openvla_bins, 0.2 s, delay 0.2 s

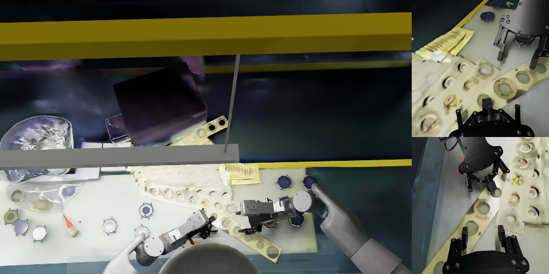R 121 280 1124, -68 37 63, -12 -91 41, 51. L 19 280 1150, 71 -21 67, 54 77 -33, 0. Camera 1181, 0 -40 -92

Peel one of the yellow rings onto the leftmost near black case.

122 128 128 128 127 126 189 128 128 128 128 128 128 0
